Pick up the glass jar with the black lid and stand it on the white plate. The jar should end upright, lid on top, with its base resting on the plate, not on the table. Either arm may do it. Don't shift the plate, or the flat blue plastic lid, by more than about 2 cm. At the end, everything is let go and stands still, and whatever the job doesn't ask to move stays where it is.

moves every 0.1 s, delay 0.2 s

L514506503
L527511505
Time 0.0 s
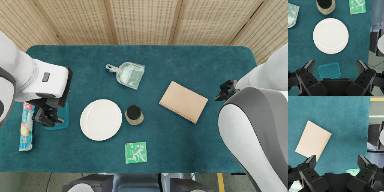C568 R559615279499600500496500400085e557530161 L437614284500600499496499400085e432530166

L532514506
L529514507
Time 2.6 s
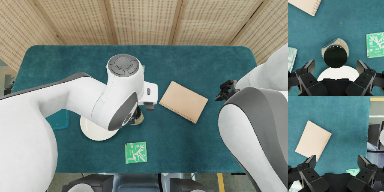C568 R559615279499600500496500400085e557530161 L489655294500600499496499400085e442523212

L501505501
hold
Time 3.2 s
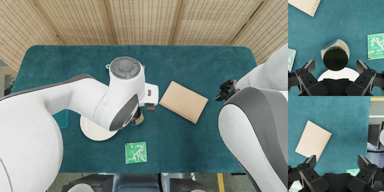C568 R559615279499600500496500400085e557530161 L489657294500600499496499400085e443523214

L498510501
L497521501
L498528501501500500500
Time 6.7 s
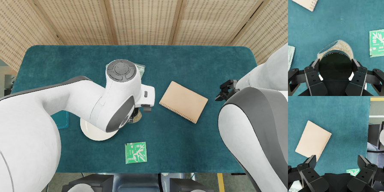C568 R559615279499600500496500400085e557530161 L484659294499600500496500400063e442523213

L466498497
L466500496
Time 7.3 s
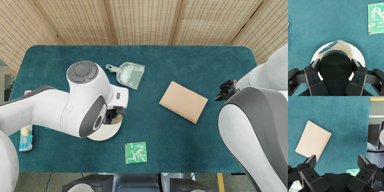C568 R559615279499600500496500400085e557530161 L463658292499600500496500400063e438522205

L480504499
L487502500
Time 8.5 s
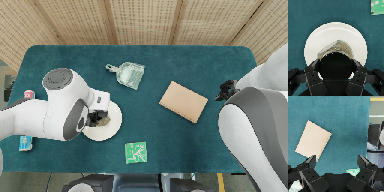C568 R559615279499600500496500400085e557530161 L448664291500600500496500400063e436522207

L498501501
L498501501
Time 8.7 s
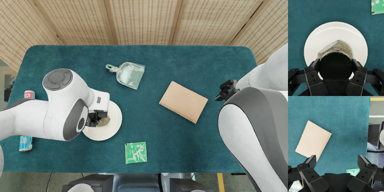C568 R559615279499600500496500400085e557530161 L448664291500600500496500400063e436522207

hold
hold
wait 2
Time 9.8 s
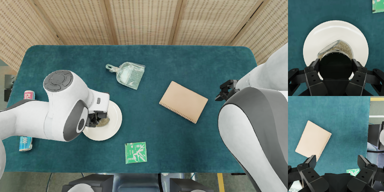C568 R559615279499600500496500400085e557530161 L447666291500600500496500400063e436522209

L499505500
L499505500
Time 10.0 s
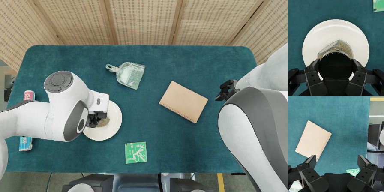C568 R559615279499600500496500400085e557530161 L447667291500600500496500400063e436522210

L499505500
L500505500
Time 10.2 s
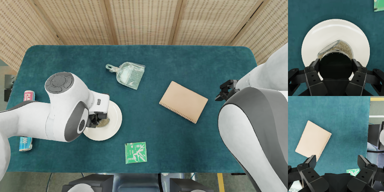C568 R559615279499600500496500400085e557530161 L447668291500600500496500400063e436522211

L500507500
L500500500
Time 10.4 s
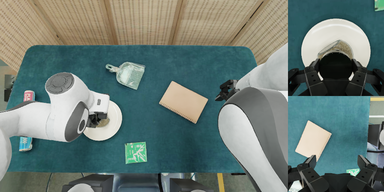C568 R559615279499600500496500400085e557530161 L447668291500600500496500400064e436522212

hold
L500499499
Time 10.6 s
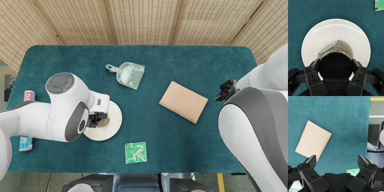C568 R559615279499600500496500400085e557530161 L447668291500600500496500400064e436522212

hold
L500499499500500500522
L500499499500500500522
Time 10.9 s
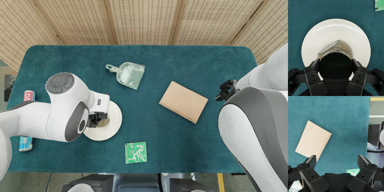C568 R559615279499600500496500400085e557530161 L447668291500600500496500400064e436522212

L500497499500500500522
L500495499500500500515
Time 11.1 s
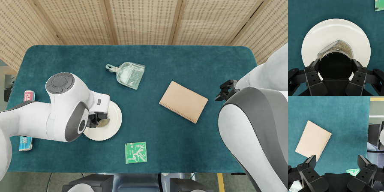C568 R559615279499600500496500400085e557530161 L447668291500600500496500400067e436522212

L500485499500500500506
L500476499
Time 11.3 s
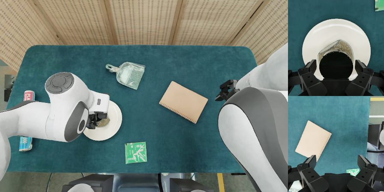C568 R559615279499600500496500400085e557530161 L447667291500600501496501400082e436522211

L501466498
L501464498
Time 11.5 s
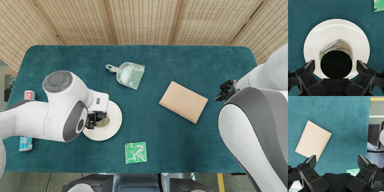C568 R559615279499600500496500400085e557530161 L447664291500600501496501400085e436522207

L501469498
L501475499
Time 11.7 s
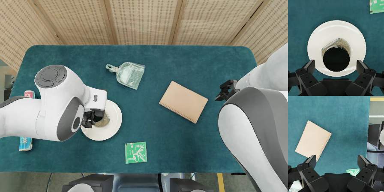C568 R559615279499600500496500400085e557530161 L447656291500600501496501400085e436522199

L501489499
L501498499
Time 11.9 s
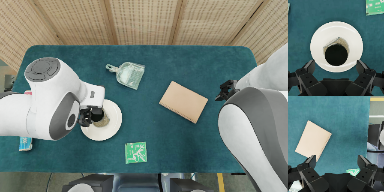C568 R559615279499600500496500400085e557530161 L447650291499600501496501400085e435522193

L501503499
L501502500
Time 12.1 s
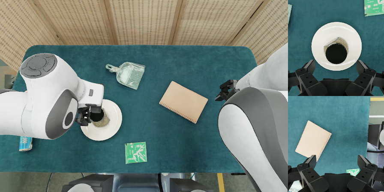C568 R559615279499600500496500400085e557530161 L447648291499600501496501400085e435522191

hold
hold
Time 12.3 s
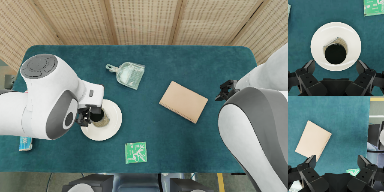C568 R559615279499600500496500400085e557530161 L447648290500600501496501400085e435522191

hold
hold
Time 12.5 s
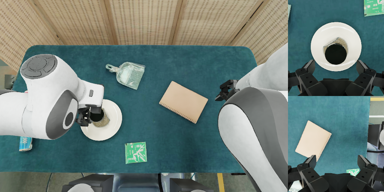C568 R559615279499600500496500400085e557530161 L447648291500600501496501400085e435522191

hold
hold
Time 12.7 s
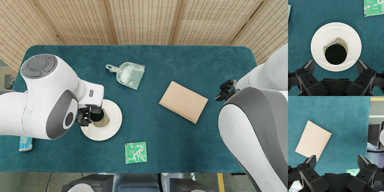C568 R559615279499600500496500400085e557530161 L447648291500600501496501400085e435522191

hold
hold
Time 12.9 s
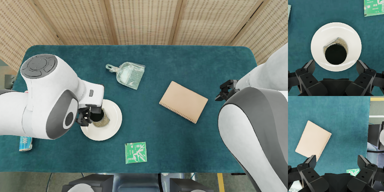C568 R559615279499600500496500400085e557530161 L447648291500600501496501400085e435522191

hold
hold
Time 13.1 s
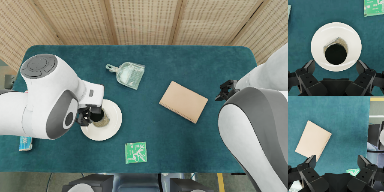C568 R559615279499600500496500400085e557530161 L447648291500600501496501400085e435522191

hold
hold
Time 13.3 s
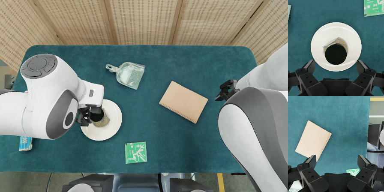C568 R559615279499600500496500400085e557530161 L447648291500600501496501400085e435522191

hold
hold
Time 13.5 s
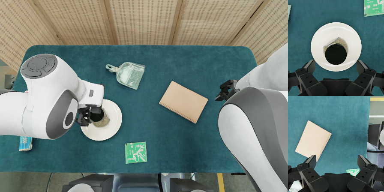C568 R559615279499600500496500400085e557530161 L447648291500600501496501400085e435522191

done
